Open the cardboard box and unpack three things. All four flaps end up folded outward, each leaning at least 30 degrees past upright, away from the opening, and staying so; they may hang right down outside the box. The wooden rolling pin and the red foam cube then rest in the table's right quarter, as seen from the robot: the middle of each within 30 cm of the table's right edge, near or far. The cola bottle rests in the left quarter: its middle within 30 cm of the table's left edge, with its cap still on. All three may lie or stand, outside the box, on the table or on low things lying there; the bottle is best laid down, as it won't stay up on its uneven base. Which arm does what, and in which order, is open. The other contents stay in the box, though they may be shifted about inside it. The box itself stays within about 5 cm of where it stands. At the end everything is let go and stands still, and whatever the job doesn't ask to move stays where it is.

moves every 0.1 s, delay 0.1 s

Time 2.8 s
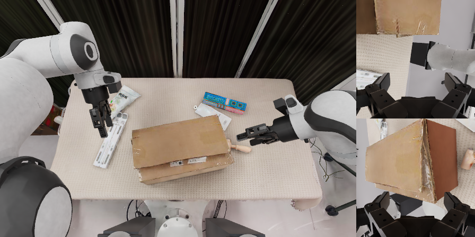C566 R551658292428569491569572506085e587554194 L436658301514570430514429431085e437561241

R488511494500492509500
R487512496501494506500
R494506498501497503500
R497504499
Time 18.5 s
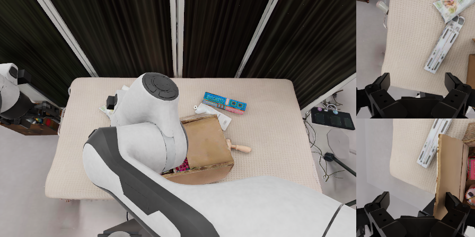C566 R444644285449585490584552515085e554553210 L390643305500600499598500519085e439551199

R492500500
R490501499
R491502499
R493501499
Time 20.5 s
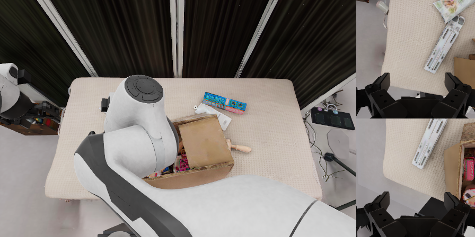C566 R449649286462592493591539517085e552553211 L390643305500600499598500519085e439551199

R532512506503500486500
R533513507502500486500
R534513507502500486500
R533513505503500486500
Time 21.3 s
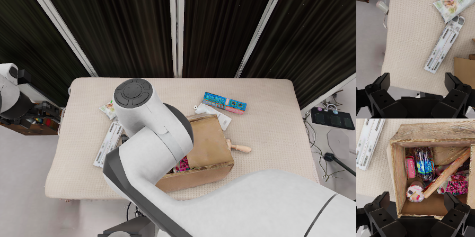C566 R475659291499600500598501518085e554553212 L390643305500600499598500519085e439551199

R532514506502500486500
R532513507502500486500
R532513507503500486500
R532513507503500486500
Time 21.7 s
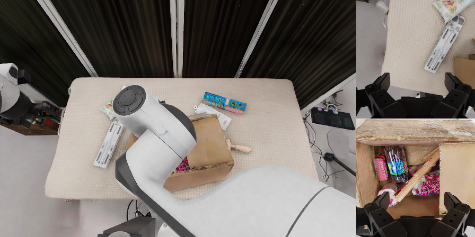C566 R489665294519598503596480518085e553553213 L390643305500600499598500519085e439551199

R531513507503500486500
R532513507503500486500
R529517506502500489500
R527521505502500491500
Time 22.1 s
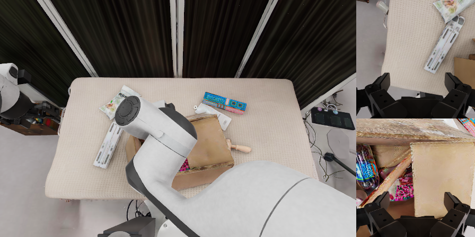C566 R502671296538592507591462517085e550554215 L390643305500600499598500519085e439551199

R522525506501500495500
R517527505
R515527504
R516527504
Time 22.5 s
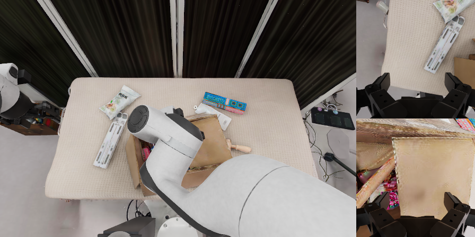C566 R511681297542590507589457516085e548555217 L390643305500600499598500519085e439551199

R512513503
R508499503
R504480502501500499500
R505473500
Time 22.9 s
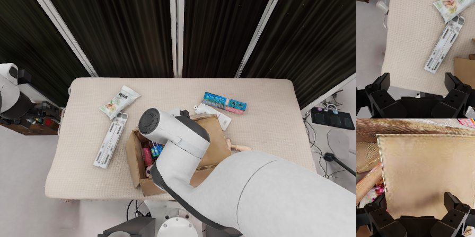C566 R514682298542590508589457516085e549555218 L390643305500600499598500519085e439551199

R506468500500500496500
R508466501500500494500
R511465501500500492500
R513466502501500493500
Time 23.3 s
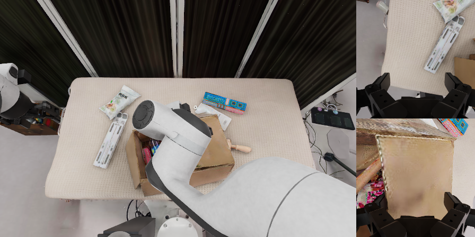C566 R517668299548587509586451516085e554553213 L390643305500600499598500519085e439551199

R516468503500500496500
R517469503500500497500
R521472504
R523474504
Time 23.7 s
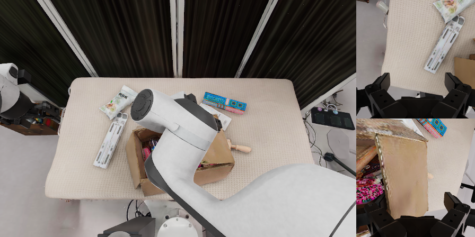C566 R525654300552585510583447515085e561552208 L390643305500600499598500519085e439551199

R526478505
R529480505
R531485505
R532488505
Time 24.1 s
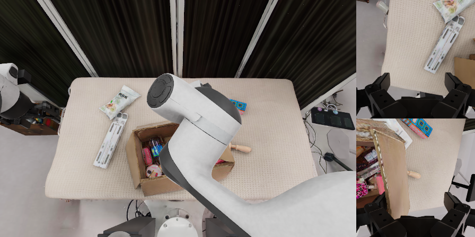C566 R535647302552585510584447515085e568551204 L390643305500600499598500519085e439551199

R533492506
R533494506
R519497504
R516500503
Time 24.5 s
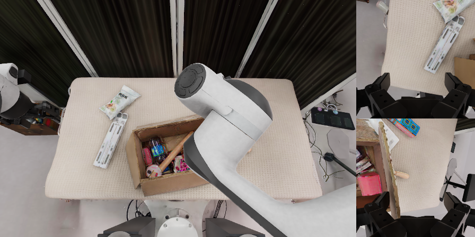C566 R548644305552585509584447515085e573551201 L390643305500600499598500519085e439551199

R516502503
R521502504
R515501503
R509500502
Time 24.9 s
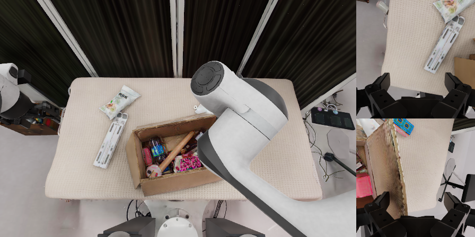C566 R555644306552585509584447515085e575552199 L390643305500600499598500519085e439551199

R508501502
R510502502
R508502501
R506501501
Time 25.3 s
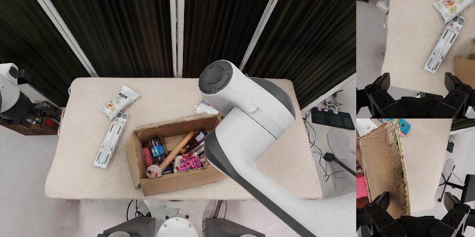C566 R558645306552585509583447515085e576552199 L390643305500600499598500519085e439551199

R507501502
R508501502
R506501501
hold
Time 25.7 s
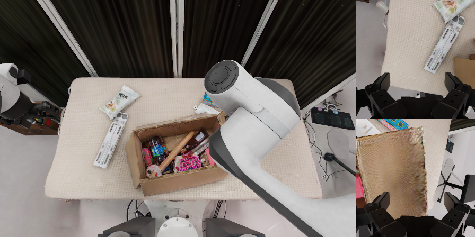C566 R560645307552585509583447515085e576552198 L390643305500600499598500519085e439551199

hold
hold
hold
hold
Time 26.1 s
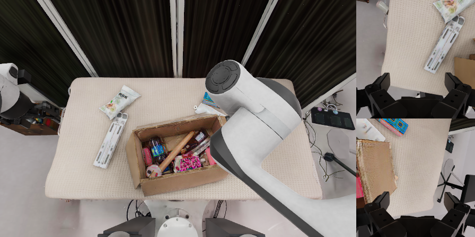C566 R560645307552585509583447515085e576552198 L390643305500600499598500519085e439551199

hold
R488505498501504503465
R476510496502509506465
R468513495501511507468
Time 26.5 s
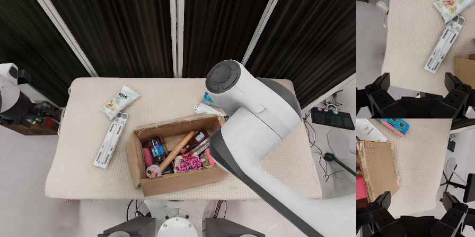C566 R556647306548587508587451509072e575552199 L390643305500600499598500519085e439551199

R468513496501512507478
R469512497501512508488
R469512496502511508500
R469512496502511507500
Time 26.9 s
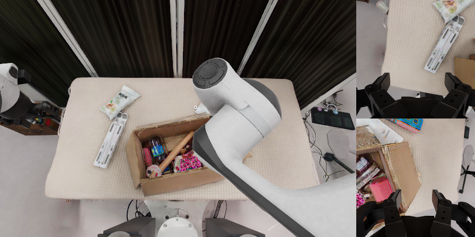C566 R542653304538592502592462491049e570551203 L390643305500600499598500519085e439551199

R468512495501511507500
R468513496501512507500
R469513496502512508500
R469513496502511508500
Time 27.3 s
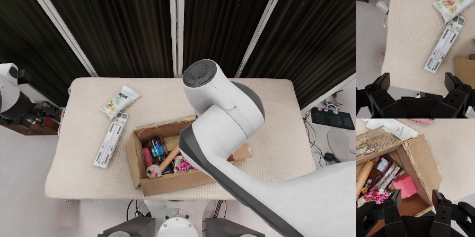C566 R530657303529596499593471476049e567551206 L390643305500600499598500519085e439551199

R469513495501511508500
R469513495501511507500
R468513495501511507500
R468512495502511507500
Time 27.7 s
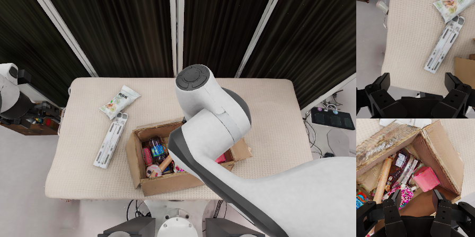C566 R518662301518598498590482461049e564552208 L390643305500600499598500519085e439551199

R469513495502512508500
R469515495502512508500
R469515495501511508500
R472519496501509506500
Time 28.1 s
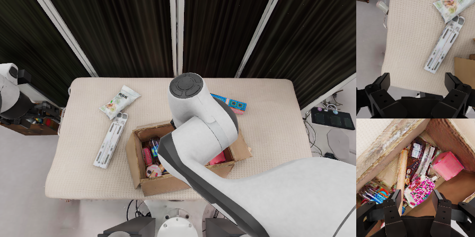C566 R505668299507600499583494445049e560552211 L390643305500600499598500519085e439551199

R475523497501508505500
R483529498501506504500
R488530498501504503500
R495518499500503502500
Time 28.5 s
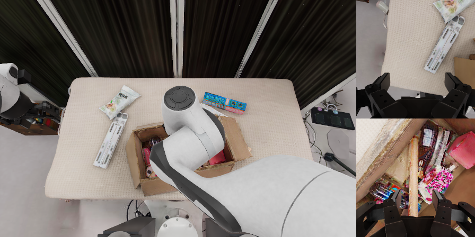C566 R498679298501600500578499438049e555553214 L390643305500600499598500519085e439551199

R497516500
R498515500
R499521500
R499515500
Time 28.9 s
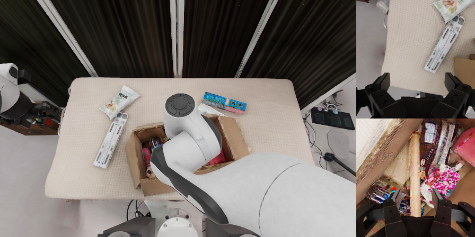C566 R498686298500600500578500437049e551554217 L390643305500600499598500519085e439551199

R498509500
R499507500
R499510500
R499510500
